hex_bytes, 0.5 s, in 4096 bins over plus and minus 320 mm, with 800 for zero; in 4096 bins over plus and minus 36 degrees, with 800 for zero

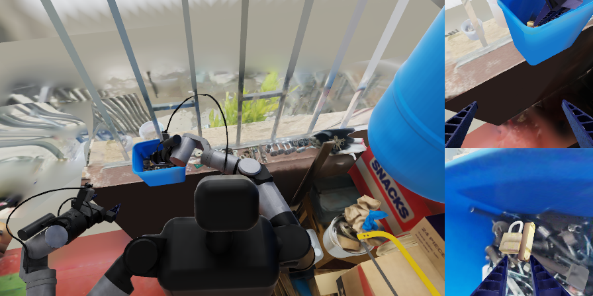R -300 1060 632, -58 75 32, 81 48 33, 28. L -444 964 404, 26 59 76, 94 4 -34, 103. Camera 1155, 0 83 56, 100 0 0

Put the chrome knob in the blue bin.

9067426027FA7F07E1B94800800800800800800000
